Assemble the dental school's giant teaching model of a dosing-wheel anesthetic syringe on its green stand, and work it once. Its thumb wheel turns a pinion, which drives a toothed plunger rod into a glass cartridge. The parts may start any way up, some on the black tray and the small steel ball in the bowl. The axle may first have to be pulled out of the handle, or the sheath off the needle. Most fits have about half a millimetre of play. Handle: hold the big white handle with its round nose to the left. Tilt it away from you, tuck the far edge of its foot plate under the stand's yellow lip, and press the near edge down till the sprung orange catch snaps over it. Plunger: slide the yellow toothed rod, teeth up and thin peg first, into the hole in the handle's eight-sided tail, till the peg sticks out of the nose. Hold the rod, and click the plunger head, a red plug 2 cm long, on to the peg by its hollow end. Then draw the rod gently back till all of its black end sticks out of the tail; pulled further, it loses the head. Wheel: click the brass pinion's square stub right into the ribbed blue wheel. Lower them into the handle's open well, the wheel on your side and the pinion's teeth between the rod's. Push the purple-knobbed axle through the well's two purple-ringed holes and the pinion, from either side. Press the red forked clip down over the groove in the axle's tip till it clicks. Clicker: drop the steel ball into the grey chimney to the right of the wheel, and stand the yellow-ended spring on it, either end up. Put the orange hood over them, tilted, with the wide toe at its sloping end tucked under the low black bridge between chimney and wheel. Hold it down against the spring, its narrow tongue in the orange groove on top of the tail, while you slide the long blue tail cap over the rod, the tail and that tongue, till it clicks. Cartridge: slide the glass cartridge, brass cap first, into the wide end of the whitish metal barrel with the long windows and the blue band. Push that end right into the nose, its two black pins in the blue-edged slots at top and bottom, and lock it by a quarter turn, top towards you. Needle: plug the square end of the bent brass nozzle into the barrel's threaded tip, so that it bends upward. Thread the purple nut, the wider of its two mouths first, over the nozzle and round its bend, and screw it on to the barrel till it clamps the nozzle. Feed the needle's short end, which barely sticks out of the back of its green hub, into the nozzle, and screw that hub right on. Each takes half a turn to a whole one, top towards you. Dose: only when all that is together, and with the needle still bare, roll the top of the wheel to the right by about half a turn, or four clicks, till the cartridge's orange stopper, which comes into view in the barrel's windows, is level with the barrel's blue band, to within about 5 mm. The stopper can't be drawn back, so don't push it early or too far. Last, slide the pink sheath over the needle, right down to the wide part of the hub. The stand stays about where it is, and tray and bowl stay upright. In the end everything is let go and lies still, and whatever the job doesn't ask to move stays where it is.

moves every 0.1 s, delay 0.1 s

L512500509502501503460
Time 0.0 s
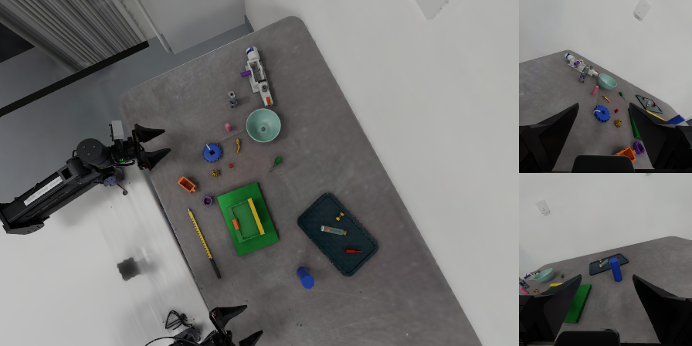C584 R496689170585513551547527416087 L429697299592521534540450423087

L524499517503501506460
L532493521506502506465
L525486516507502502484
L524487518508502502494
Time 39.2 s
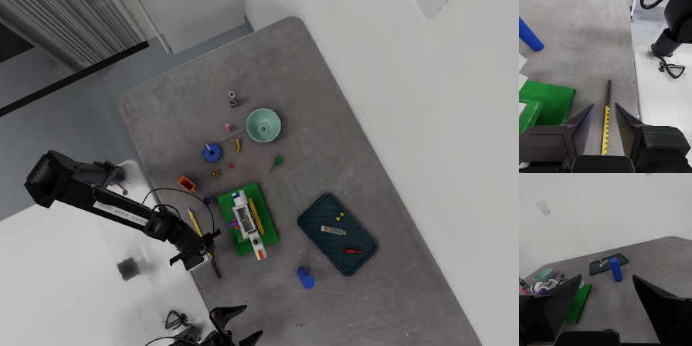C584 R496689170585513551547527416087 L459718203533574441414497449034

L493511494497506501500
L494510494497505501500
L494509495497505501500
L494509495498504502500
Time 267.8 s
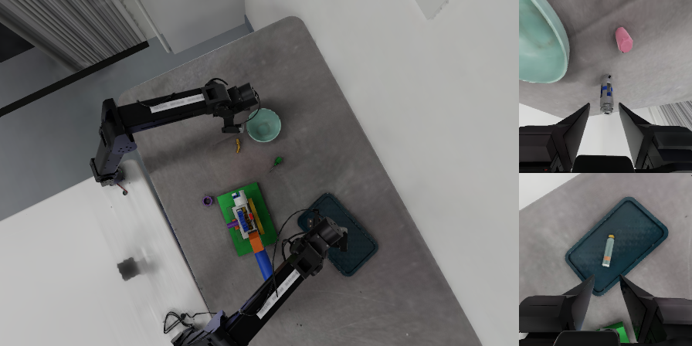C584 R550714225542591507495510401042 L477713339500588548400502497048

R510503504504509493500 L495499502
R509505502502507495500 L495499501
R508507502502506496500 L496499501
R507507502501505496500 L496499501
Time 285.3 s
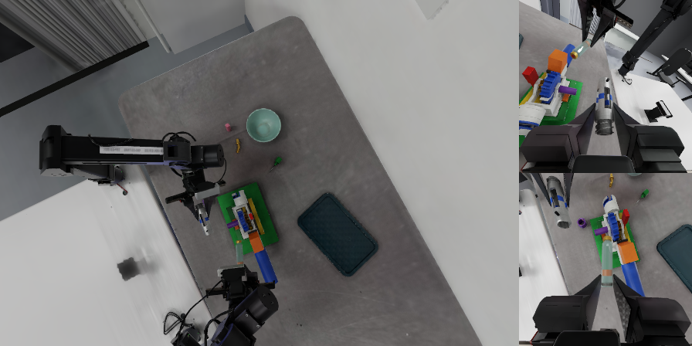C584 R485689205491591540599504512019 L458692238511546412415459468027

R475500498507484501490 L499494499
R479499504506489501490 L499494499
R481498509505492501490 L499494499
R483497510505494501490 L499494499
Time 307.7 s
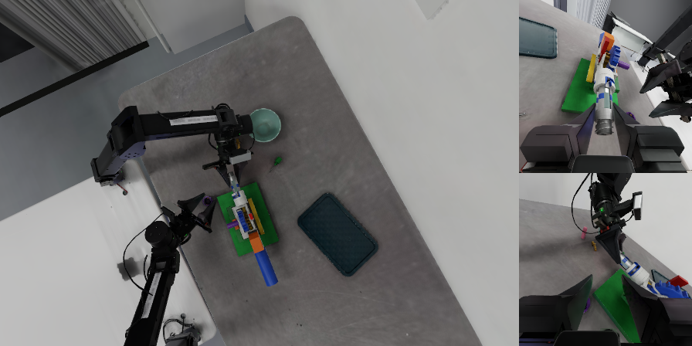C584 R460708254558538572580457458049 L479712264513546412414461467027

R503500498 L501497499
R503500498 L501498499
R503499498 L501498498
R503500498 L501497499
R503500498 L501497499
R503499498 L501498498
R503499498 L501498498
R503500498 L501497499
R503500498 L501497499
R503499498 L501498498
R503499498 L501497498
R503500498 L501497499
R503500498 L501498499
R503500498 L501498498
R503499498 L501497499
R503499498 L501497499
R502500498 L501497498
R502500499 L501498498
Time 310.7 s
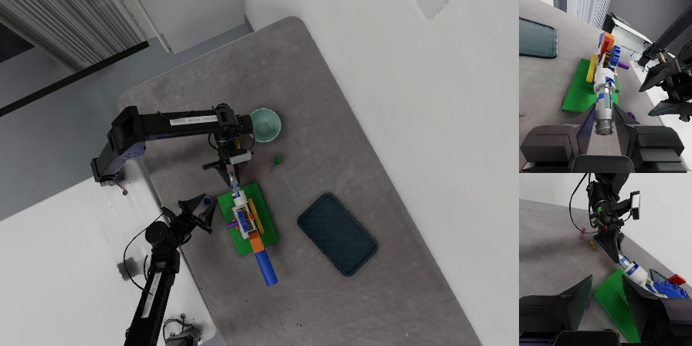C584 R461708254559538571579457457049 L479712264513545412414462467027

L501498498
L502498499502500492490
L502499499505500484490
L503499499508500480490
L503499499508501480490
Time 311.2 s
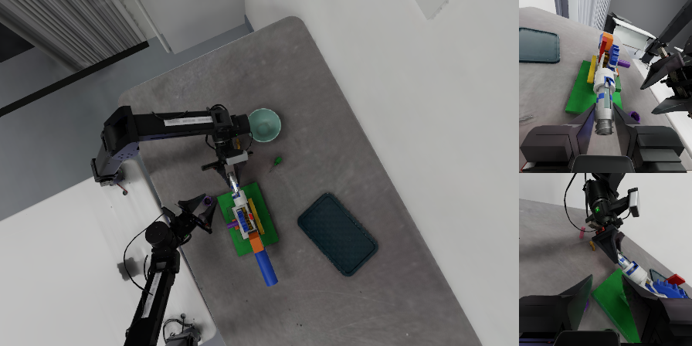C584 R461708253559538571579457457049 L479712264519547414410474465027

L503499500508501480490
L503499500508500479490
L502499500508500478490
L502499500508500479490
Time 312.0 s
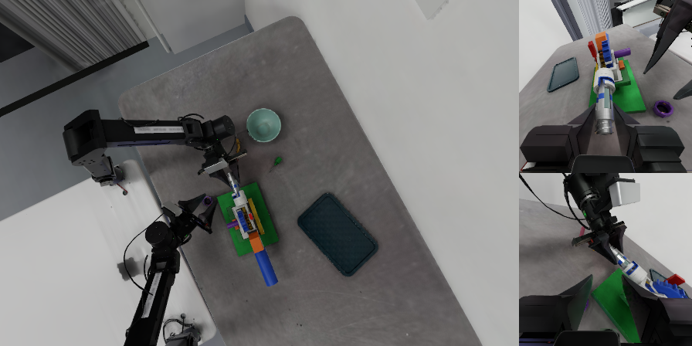C584 R461708253559538571579457457049 L481712264545548425411529465027

L502499501508501479490
L502499501508501479490
L501499500509500479490
L501499500509500479490
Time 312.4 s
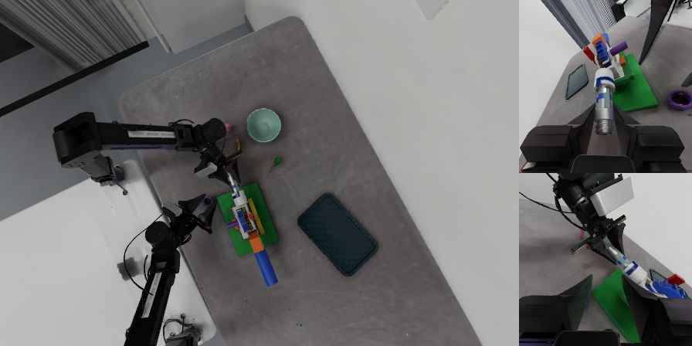C584 R461708253559538571579457457049 L481712265557542429422555470027

L501499500508500479490
L501499500508500479490
L501499500508500479490
L500499500508500480490
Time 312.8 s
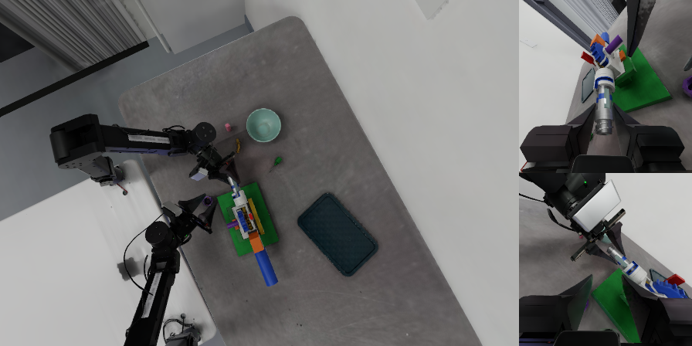C584 R461708253559538571579457457049 L482711265567532433440576476027

L500499500508500480490
L500499500508500479490
L500499500508500479490
L499499500509500479490
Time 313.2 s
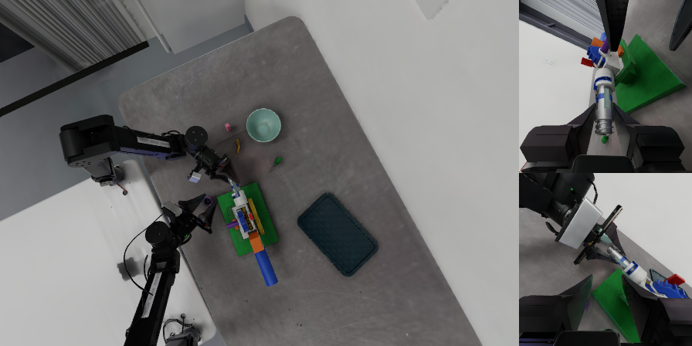C584 R461708253559538571579457457049 L482711265574520436462591485027

L499500500506499487490
L500500500500500500490
L500500500500500500490
hold
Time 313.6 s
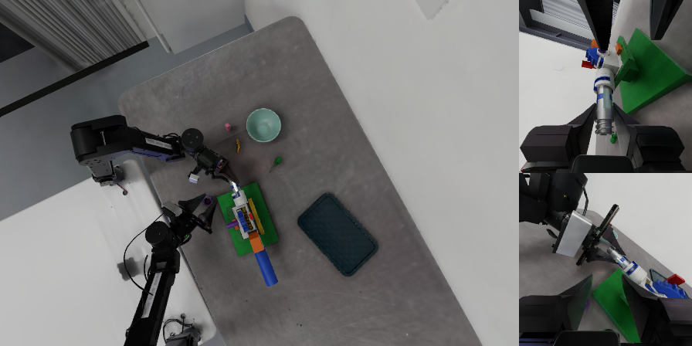C584 R461708253559538571579457457049 L483711265576515437472595489027

hold
L499500500500500499514
L499500500500500499514
L499500500500500499511
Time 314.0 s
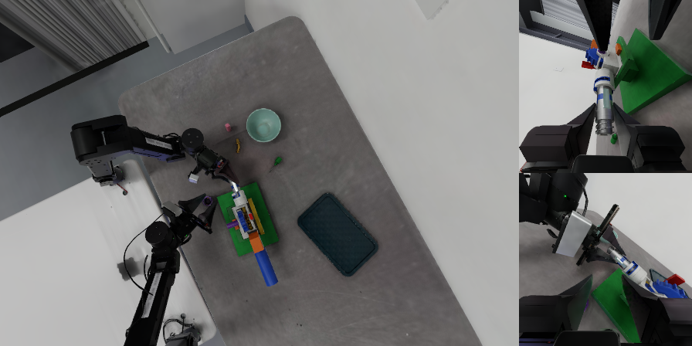C584 R461708253559538571579457457049 L482710265575514436473596489033

L502500502
L502501503
L502501503
L502501504
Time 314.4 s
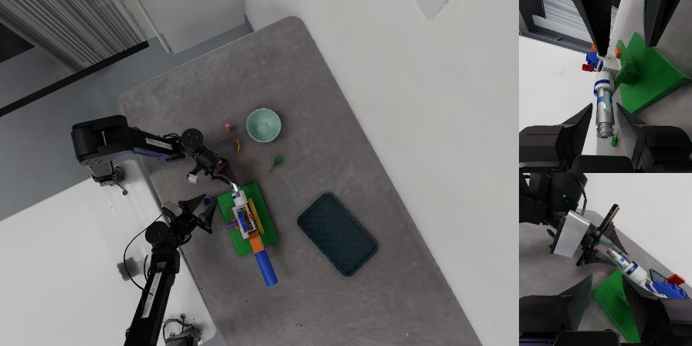C584 R461708253559538571579457457049 L482710264574514434473596489039

L502501504
L502501503
L502501504
L502501504
L502501504
L502501504
L502501504
L502500504
L502500503
L502500502
hold
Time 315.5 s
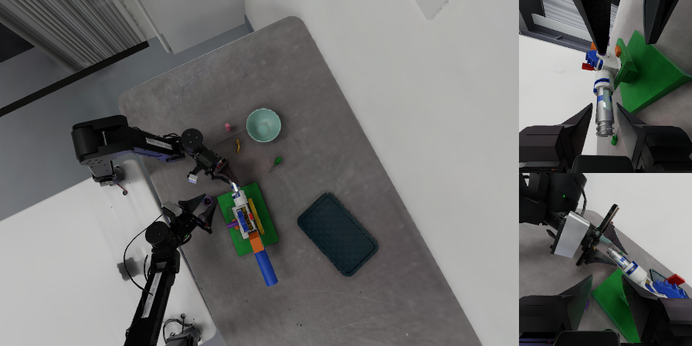C584 R461708253559538571579457457049 L482710264575514435473596489039

hold
hold
hold
hold
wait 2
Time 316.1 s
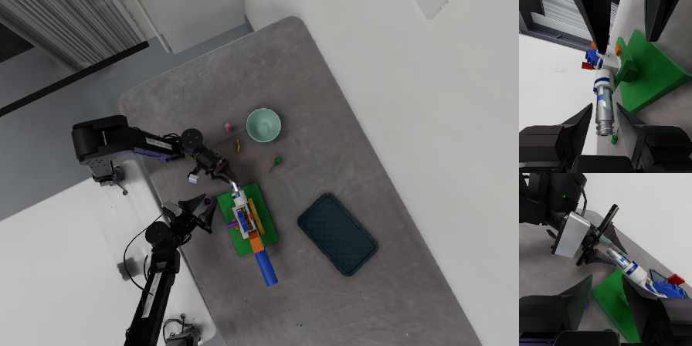C584 R461708253559538571579457457049 L482710265576514436473596489039

R504491498494495502500 L486500503
R508483495488489504500 L473500506
R510477494484486506500 L465499507
R508479493483485507500 L464497507
R507482491482485509500 L474495506496499505500
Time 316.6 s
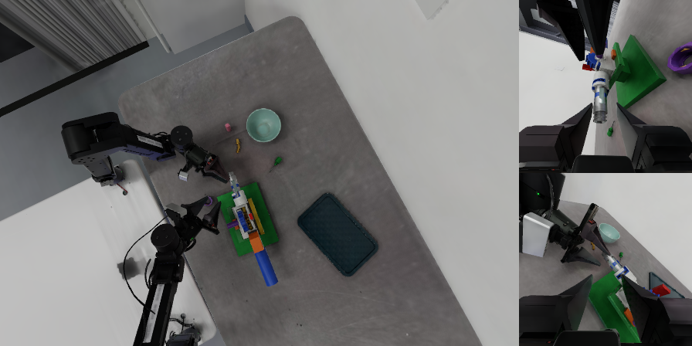C584 R465700252549550572585457471049 L473711268577514437472595488039

R507481490483485510500 L485492506492496511500
R507480490484485512500 L490494506488494515500
R506479489486485513500 L491497507486492517500
R501488492491490509500 L491496508486491517500
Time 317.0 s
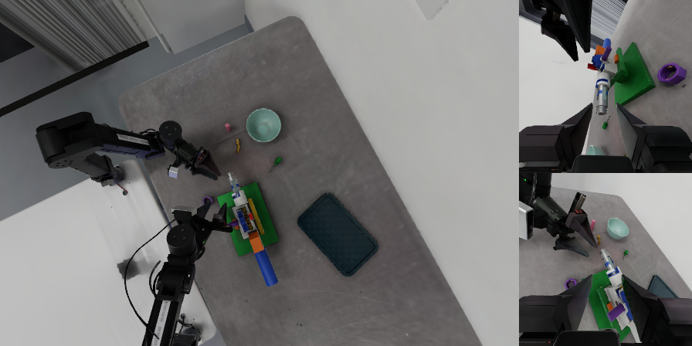C584 R470691249530568567593465493049 L467708271578518440463590477039

R496498495495494505500 L491495508487490517500
R494503498497497502500 L491497508487489517500
R497499501 L491498508487489517500
R498498502 L492497508486488516486
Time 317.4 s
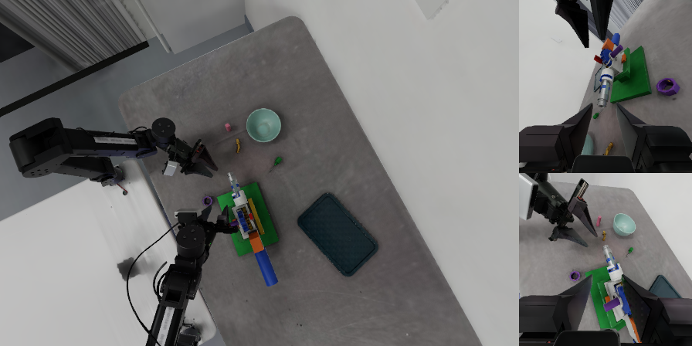C584 R470690247523574564595470500049 L464705274582524448450576458039

R498498502 L492496508486487515486
R498499502 L492496508487487514492
R498498502 L492497508487487514500
R498498502 L492496508487487514500
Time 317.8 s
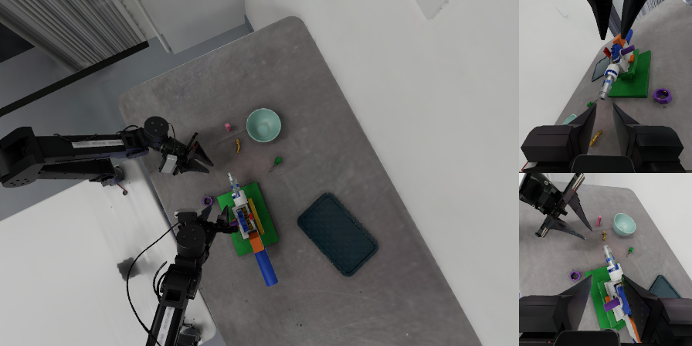C584 R470690247523574564595470500049 L461703277584532457447559439026

R498498502 L492494509487486513500
R498498502 L492493509487486513500
R498498502 L492494509486487513500
R498499501 L492493509486487512500
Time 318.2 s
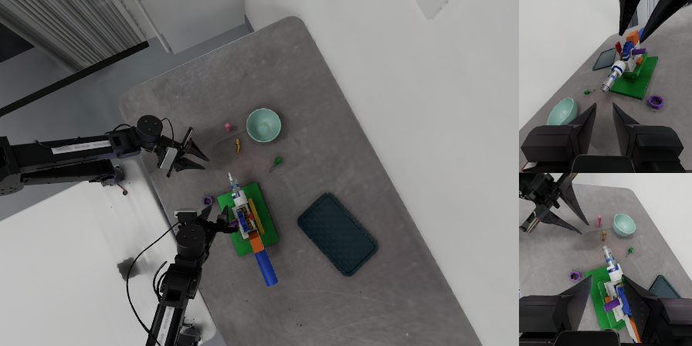C584 R470690247523574564595470500049 L459701280585540466451539422026

R498499501 L492493509487487512500
R498499501 L492492509487486511500
R498499501 L491492509487486511500
R498499501 L492493508488487510500
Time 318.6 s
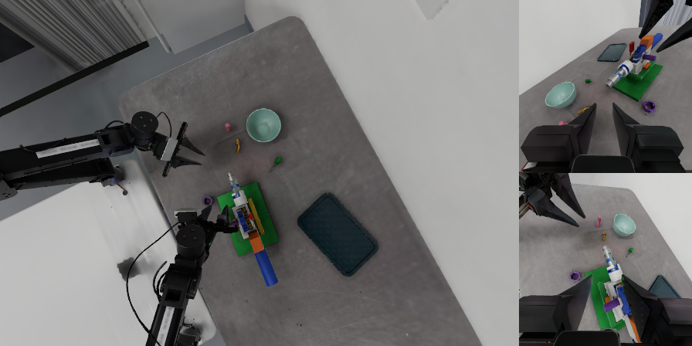C584 R470690247523574564595470500049 L456699284584548473461518410026

R498499501 L493493507490489509500
R498499501 L494494506492491507500
L495494505493491506500
L496494505494491505500
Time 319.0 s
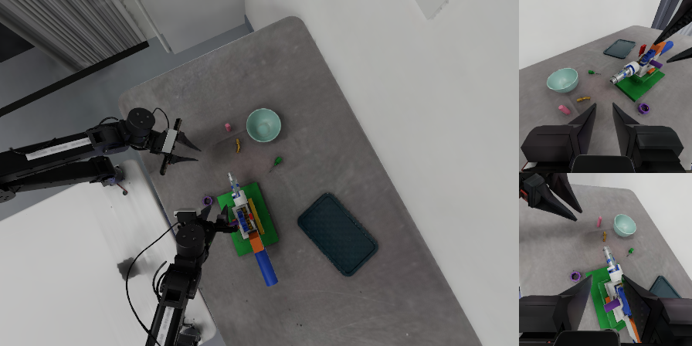C584 R470689247522574564596471501049 L453697286581555479473502404026

L496493506494491505500
L497493504495494504500
L499494502498497502500
L500496501
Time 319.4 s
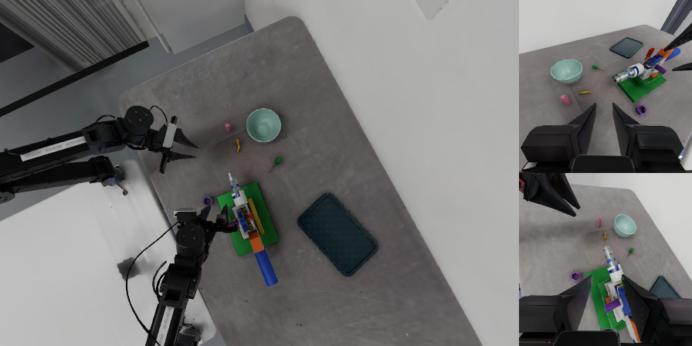C584 R470690248522574564596471501049 L452696288579559483483493402026

L501496500
L501496500
L501496500
L501496500
L501495500
L501495499
L501495499
L501495500
L501495500
L501495500
L501495500
L501495500
L501496499
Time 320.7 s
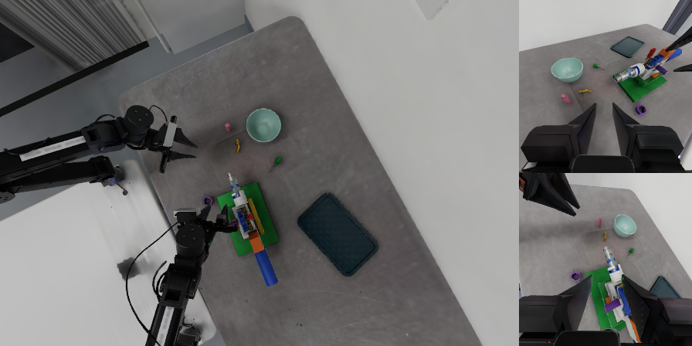C584 R470689248522574564596471501049 L452696288579559483485493401026

L501498499
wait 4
L499496505496495503500
L498495510491489507500
L500499513488485510500
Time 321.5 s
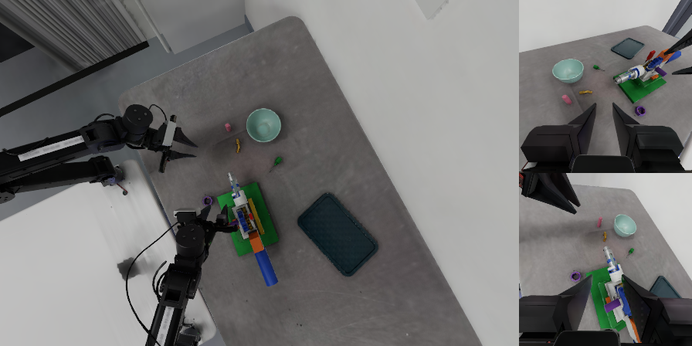C584 R470689248522574564596471501049 L452694289579560484487491401026

L501505513487483512500
L505509510487483512500
L508510507487484512500
L510512505488484513500
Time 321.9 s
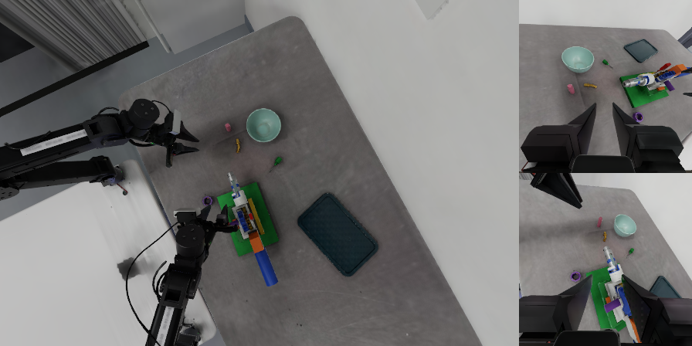C584 R470689248522574564596471501049 L454695293573568489508476403026

L511512505488484513500
L511513504489484512500
L511513503489483512500
L511513503490482512500
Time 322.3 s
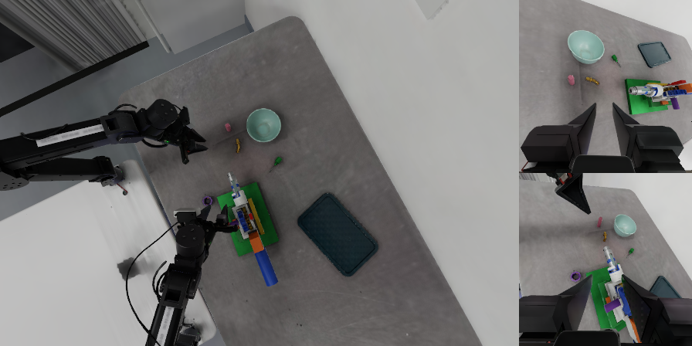C584 R470689248522574564596471501049 L459699294563577491530465411026

L511513504491482513500
L510514504492481513500
L510514503493481512500
L510515503494480512500
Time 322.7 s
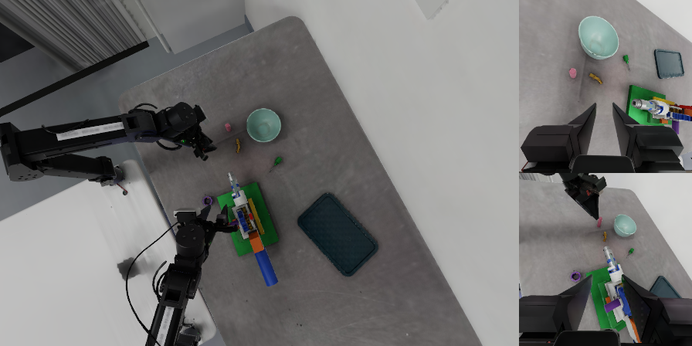C584 R470689248522574564596471501049 L464703295553585495553462424026

L510514504495480512500
L510514505496479512500
L510514505496479512500
L509515505498478511500
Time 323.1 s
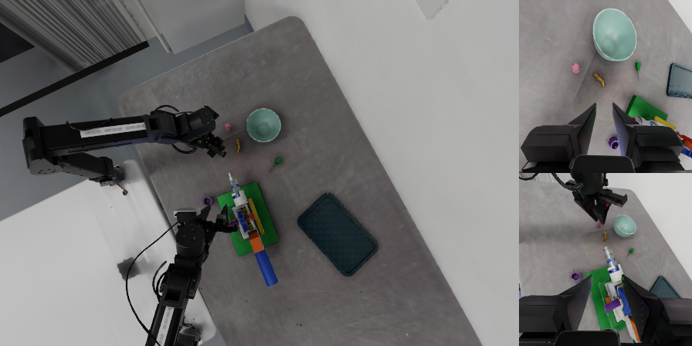C584 R470689248522574564596471501049 L470708296542591500574466442026

L508516505499478511500
L509516505500478511500
L509515505501478511500
L507516505502478510500
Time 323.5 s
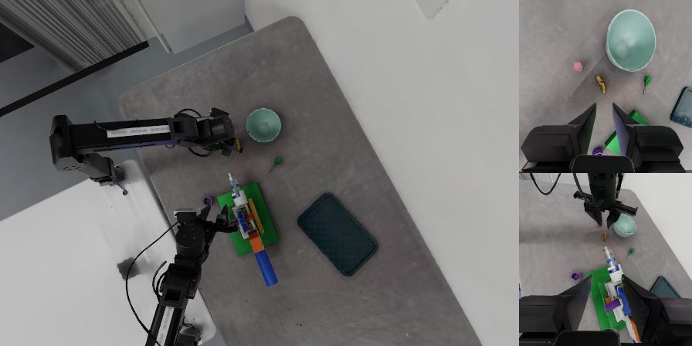C584 R470689248522574564596471501049 L475712297530595507590475464026

L506516506503478510500
L501512505502485507500
L498513505502490505500
L498513505502493504500
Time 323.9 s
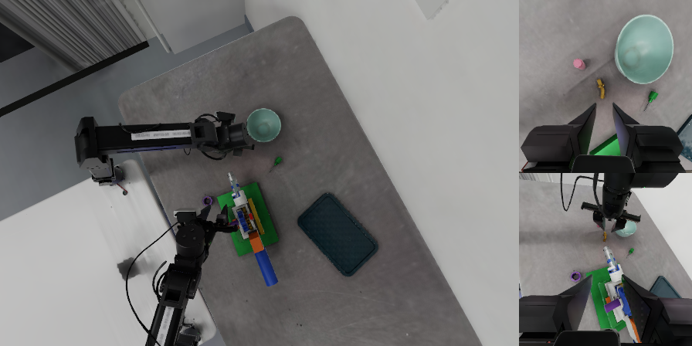C584 R470689248522574564596471501049 L479716297520597514597482483026

L499514505503494504500
L499512504503496504500
L500510504503496503500
L499510504502496503500
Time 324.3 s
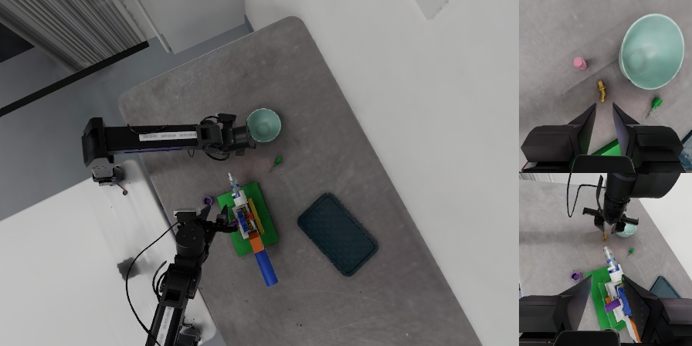C584 R470689248522574564596471501049 L480720298517597516598485489026

L499511504502496503500
L499510504502497503500
L498507504502498503500
L497504503502498503500
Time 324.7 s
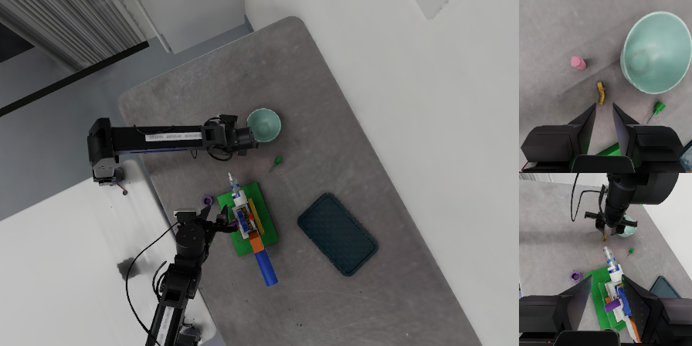C584 R470689248522574564596471501049 L481722298515597517599486492026

L496504503502499503500
L495504503502499503500
L494505503502499503500
L494505503502500503500
L494505503502500503500
L495504503502500503500
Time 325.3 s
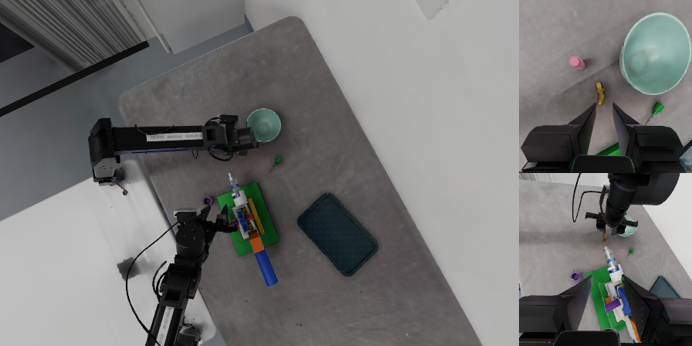C584 R470689248522574564596471501049 L481722298516597517599485493026

L495504503502499503500
L495504503502499503500
L495504503502499503500
L495504503502500503500
L495504503502500503500
L495504503502500503500
L495504503502499503500
L495504503502499503500
L496503502
L496503501
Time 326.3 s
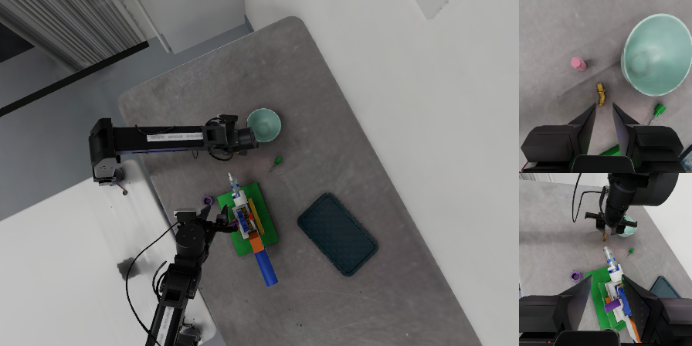C584 R470689248522574564596471501049 L481723299515597518599486493026

L496503501
L496503501
L496503502
L496503502
L496503502
L496503502
L496503502
L497502501
L498502500
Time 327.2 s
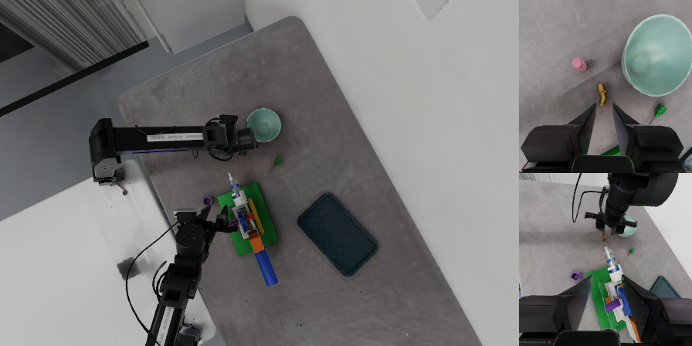C584 R470689248522574564596471501049 L481723299514597519599487493026

hold
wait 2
L501508501501500499500
L501515502502499498500
L502514502502499497500
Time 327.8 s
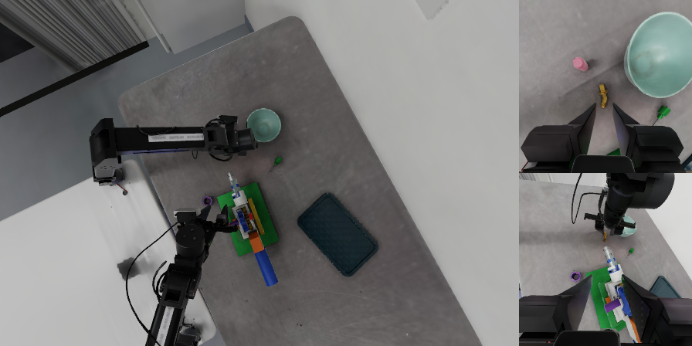C584 R470689248522574564596471501049 L480725299513597520599488494026

L504511502501499496500
L505509502501499497500
L504507502501499497500
L503507502
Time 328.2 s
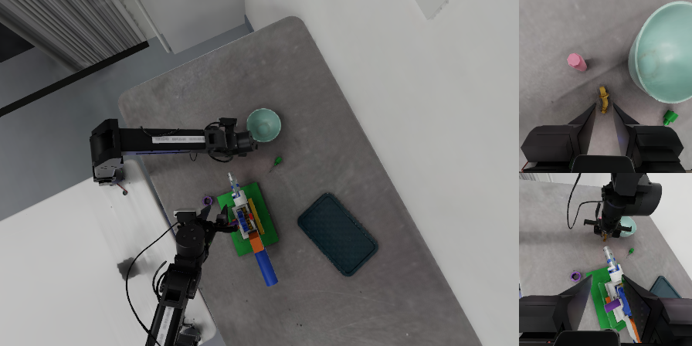C584 R470689248522574564596471501049 L480730300516596521599485494026

L503508502501500498500
L503505502
L502505501501500498500
L501505501
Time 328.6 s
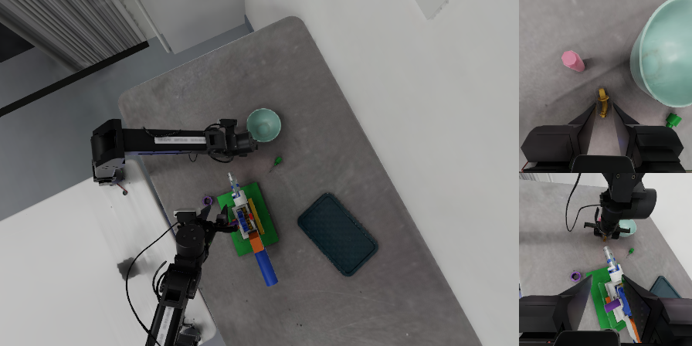C584 R470689248522574564596471501049 L481732300517596522598483495026

L501503501
L501502501
L501502500500500499475
L501502500500500499475
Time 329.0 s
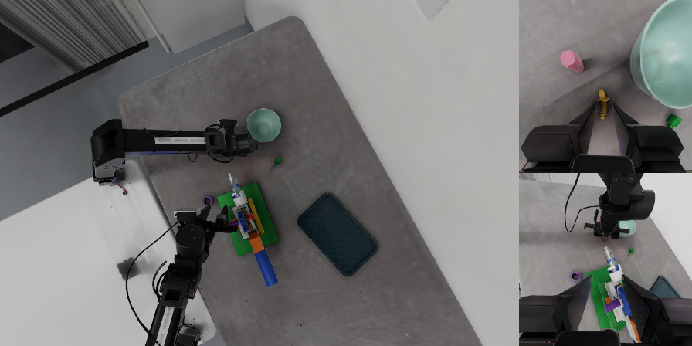C584 R470689248522574564596471501049 L481733300518596523598482495019

L501501500500500500489
L500501500500500500491
L500501500500500500491
L500500500500500500491
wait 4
L500487500501503500491
L499474499502507499491
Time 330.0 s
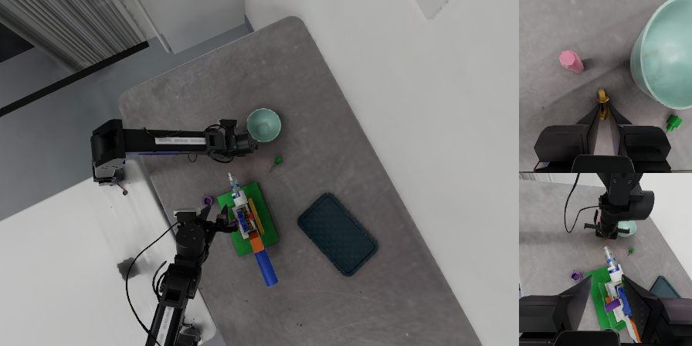C584 R470689248522574564596471501049 L481733300518595523598482495011

L501473499504513498491
L503478500506518496491
L502487500508521497491
L502488500508522497491
